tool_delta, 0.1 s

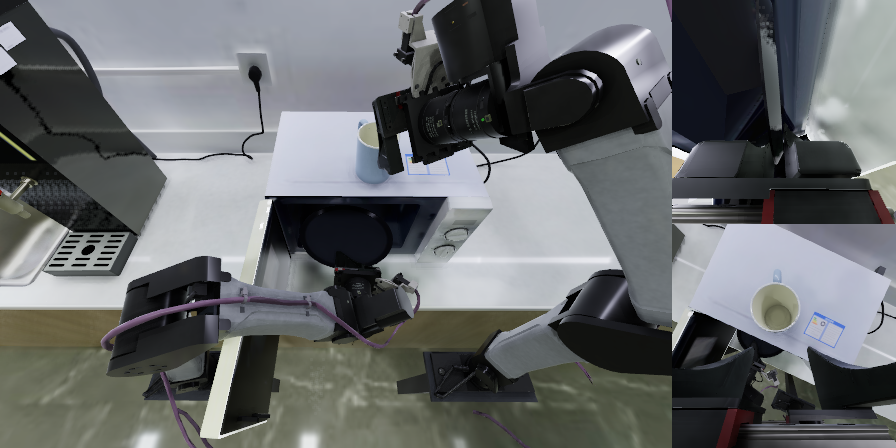R 113 288 338, -31 65 69, 91 -2 42, 86. L 12 560 282, 4 36 93, -6 93 -35, 8. Camera 668, 0 83 56, 100 0 0

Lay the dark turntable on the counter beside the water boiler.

R498508464500507502501 L499461479510496499492
